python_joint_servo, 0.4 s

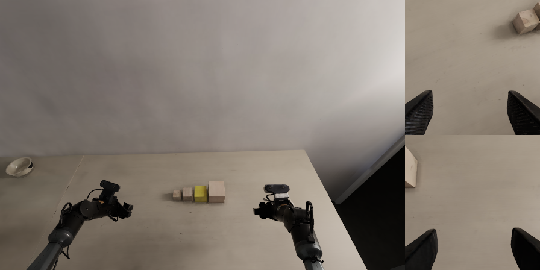R joints -5 66 -48 5 46 -10, 285 -322 218, 52 0 -85, 0 -100 0, 72. L joints 1 77 -47 -24 39 41, 315 268 190, 50 -21 -84, -35 -94 2, 71. Camera -42 -63 950, 70 0 -71, -1 -100 -1
right.servo_j([-0.080, 1.149, -0.846, 0.089, 0.796, -0.176])
right.gripper.move(0.072)
left.servo_j([0.018, 1.335, -0.822, -0.424, 0.675, 0.718])
left.gripper.move(0.071)

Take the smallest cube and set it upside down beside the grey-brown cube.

left.servo_j([0.062, 1.217, -0.800, -0.226, 0.725, 0.397])
left.gripper.move(0.072)
